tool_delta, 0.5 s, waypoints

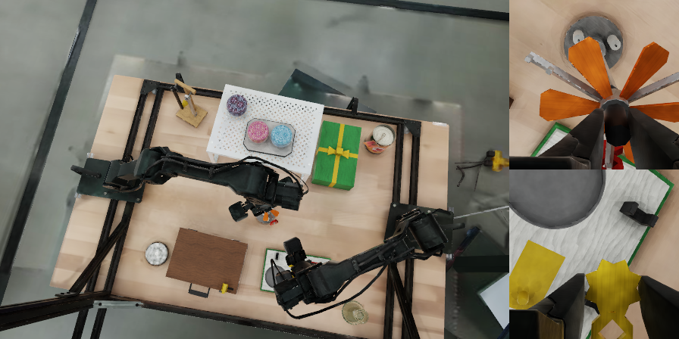R 118 1075 7, -20 95 23, -32 -28 91, 27. L 33 989 170, 14 99 -4, 89 -11 44, 11. Camera 1147, 0 96 27, 100 0 0

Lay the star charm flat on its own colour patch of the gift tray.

R496475511512518538489 L500500500500500500489
